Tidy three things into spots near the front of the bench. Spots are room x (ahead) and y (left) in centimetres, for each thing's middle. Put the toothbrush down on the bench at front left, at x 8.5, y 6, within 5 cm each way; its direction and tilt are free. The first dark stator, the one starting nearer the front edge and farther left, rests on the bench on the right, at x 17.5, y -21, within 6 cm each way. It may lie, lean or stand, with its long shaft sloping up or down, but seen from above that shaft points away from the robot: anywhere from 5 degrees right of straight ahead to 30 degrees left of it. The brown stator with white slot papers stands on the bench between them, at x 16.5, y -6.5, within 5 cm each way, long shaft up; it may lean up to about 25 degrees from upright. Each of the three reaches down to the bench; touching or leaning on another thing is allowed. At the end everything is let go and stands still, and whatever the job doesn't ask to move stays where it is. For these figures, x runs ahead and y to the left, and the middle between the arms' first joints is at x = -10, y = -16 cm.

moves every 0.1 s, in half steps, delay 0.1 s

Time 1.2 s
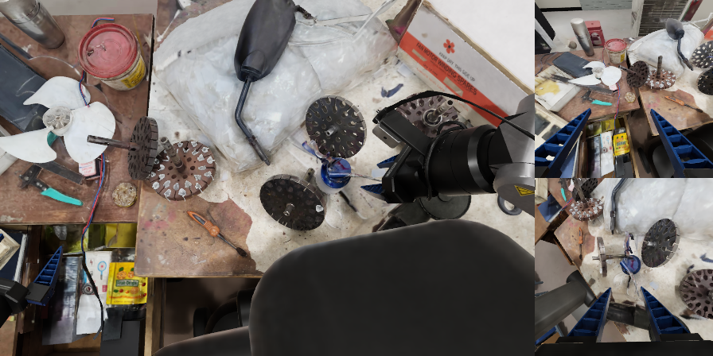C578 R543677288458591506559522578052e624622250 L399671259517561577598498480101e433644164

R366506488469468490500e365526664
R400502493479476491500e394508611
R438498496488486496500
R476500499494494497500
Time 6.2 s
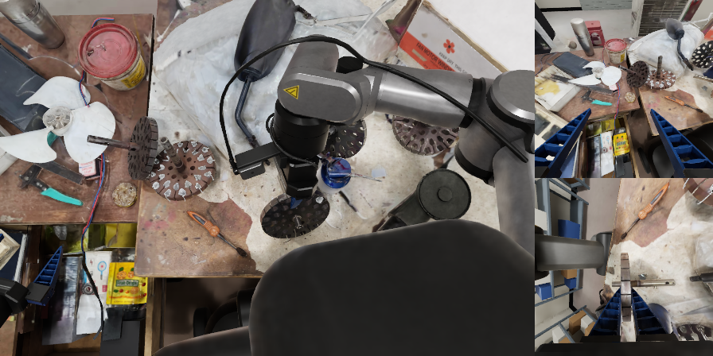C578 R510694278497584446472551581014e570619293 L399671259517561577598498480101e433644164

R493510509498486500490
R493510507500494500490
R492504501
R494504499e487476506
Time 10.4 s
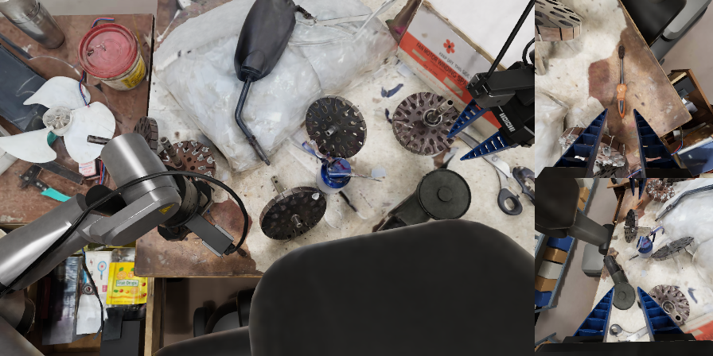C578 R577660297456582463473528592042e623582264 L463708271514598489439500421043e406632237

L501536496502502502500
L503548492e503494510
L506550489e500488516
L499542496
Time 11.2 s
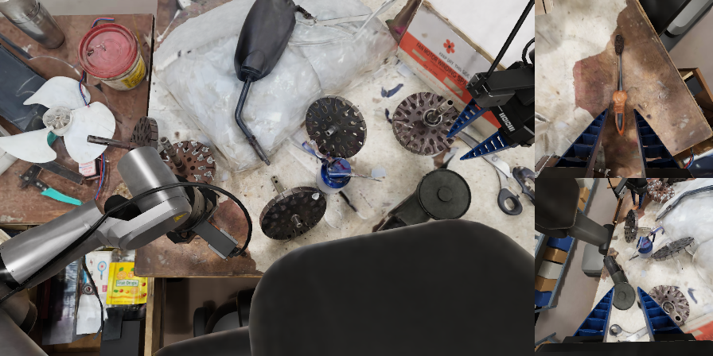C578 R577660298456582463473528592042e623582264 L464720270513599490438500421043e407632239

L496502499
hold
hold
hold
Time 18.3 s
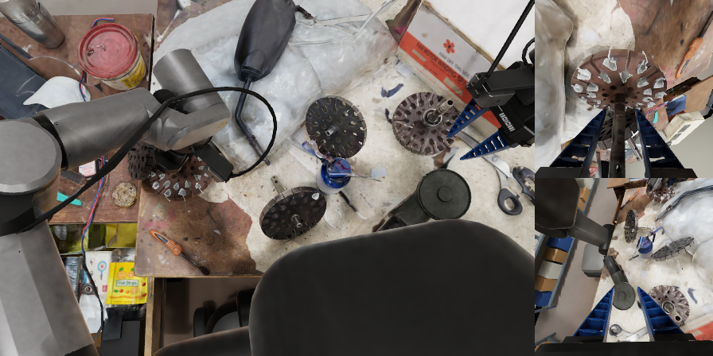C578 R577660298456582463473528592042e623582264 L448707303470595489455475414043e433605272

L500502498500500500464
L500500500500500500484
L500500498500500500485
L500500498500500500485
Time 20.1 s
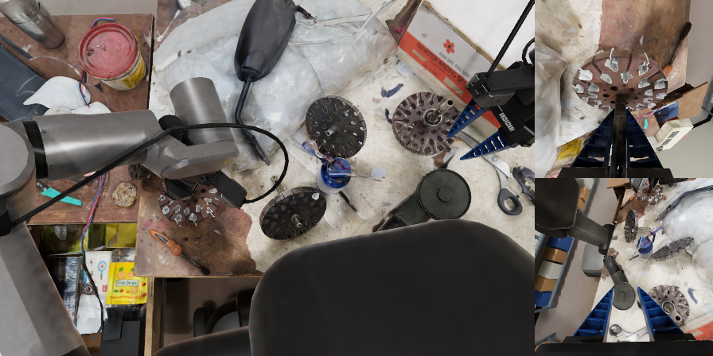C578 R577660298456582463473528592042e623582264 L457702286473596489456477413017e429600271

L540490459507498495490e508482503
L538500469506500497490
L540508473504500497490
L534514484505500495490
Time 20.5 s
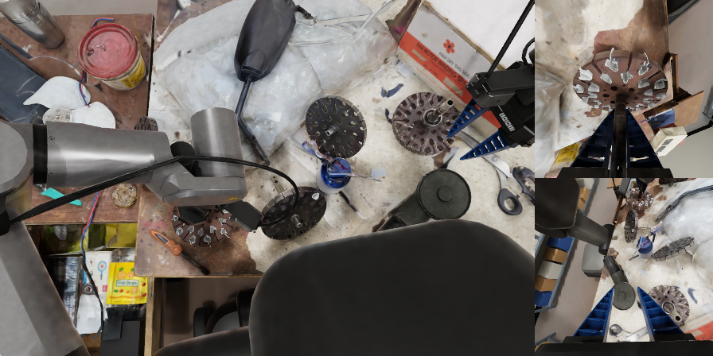C578 R577660298456582463473528592042e623582264 L463702278476597491457481412017e430598272

L526518489
L516518500
L512516504
L505510509
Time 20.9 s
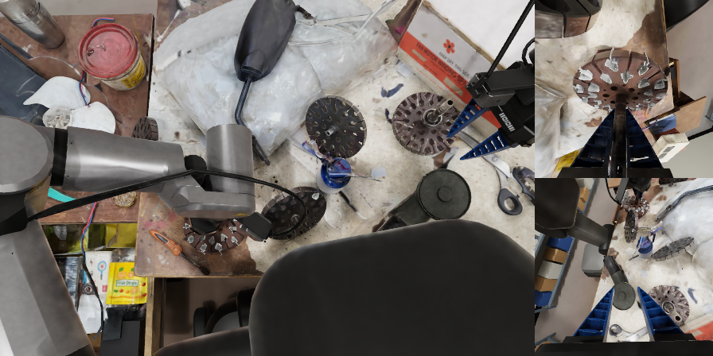C578 R577660298456582463473528592042e623582264 L467706275477597492456482412017e432601272

L503504506
L503500508
L503500508
L503500508
L503500506
L503500506
L503500508
L503500506
L503500506
L503500506502500498527
L503500506502500498527
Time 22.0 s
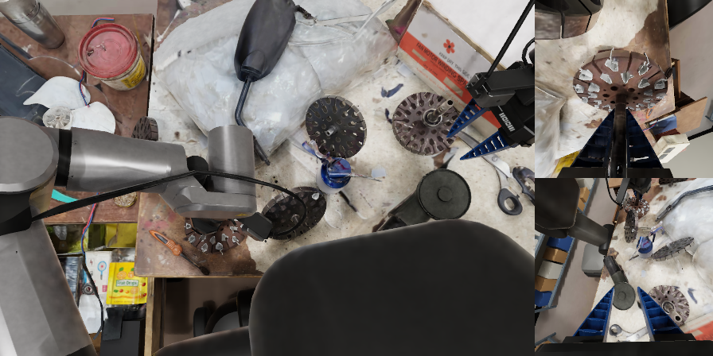C578 R577660298456582463473528592042e623582264 L468707276478597492456483412021e433602273

L501496504502500500521
L500494502
L504478503
L508462501
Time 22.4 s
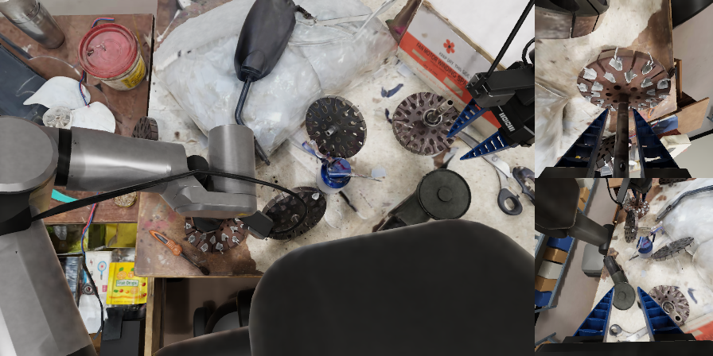C578 R577660298456582463473528592042e623582264 L468706276478597493456483412042e433601273

L511438506
L513420508
L513402508
L509394505
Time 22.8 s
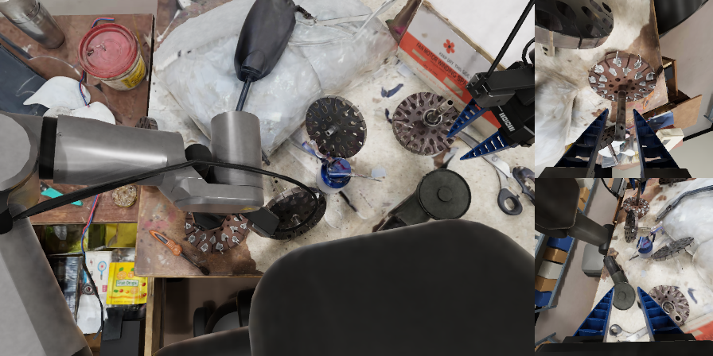C578 R577660298456582463473528592042e623582264 L470693276477597492457483411042e433593272

L505402505e498414486
L501414504e500416482
L497436506
L497456504
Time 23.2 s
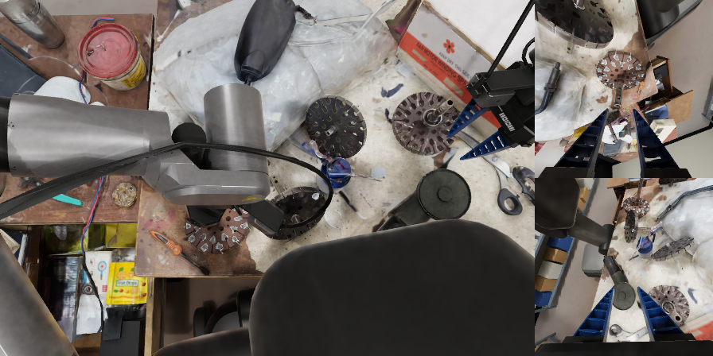C578 R577660298456582463473528592042e623582264 L472674277478597493457483411042e432579270

L498480500
L498492500e505478495
Le504482497
hold
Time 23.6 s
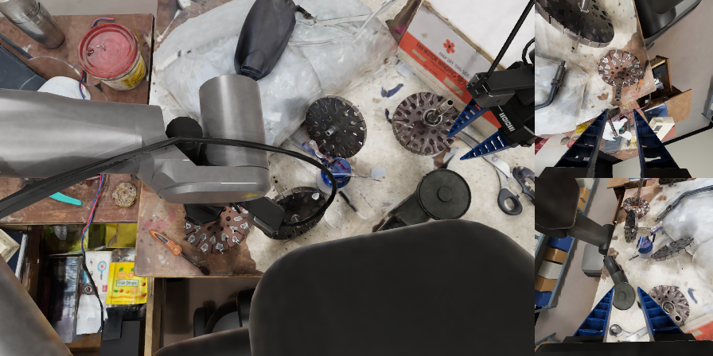C578 R577660298456582463473528592042e623582264 L471671277478597493457484411042e432575269

hold
hold
hold
hold
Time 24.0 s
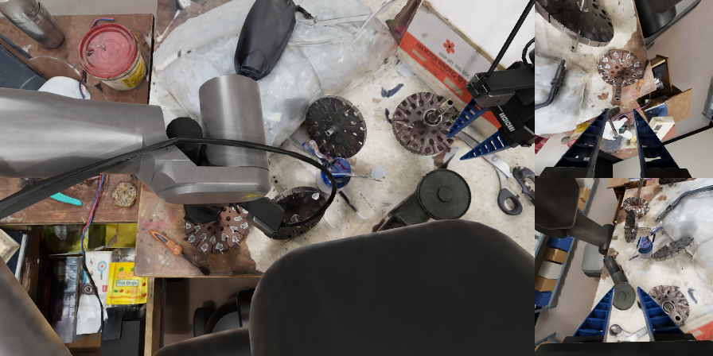C578 R577660298456582463473528592042e623582264 L471671277478597493456484412042e433575269

hold
hold
hold
hold
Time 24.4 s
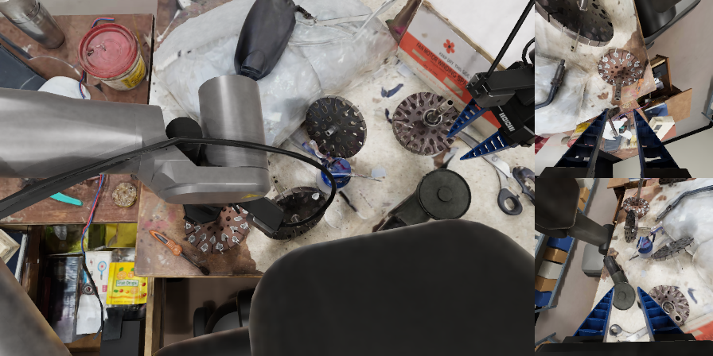C578 R577660298456582463473528592042e623582264 L471671277477597493456484412042e432575269

hold
hold
hold
hold
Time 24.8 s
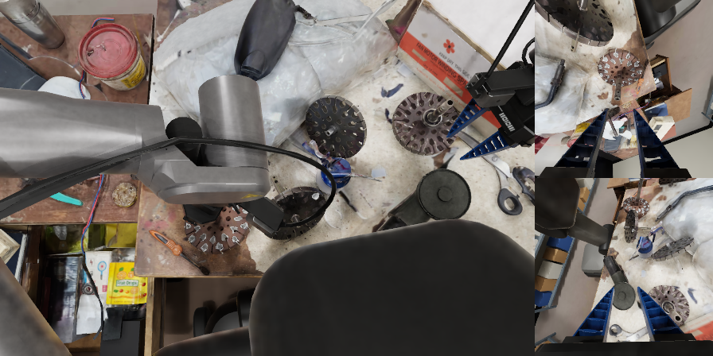C578 R577660298456582463473528592042e623582264 L471671277477597493456484412042e432575269

done
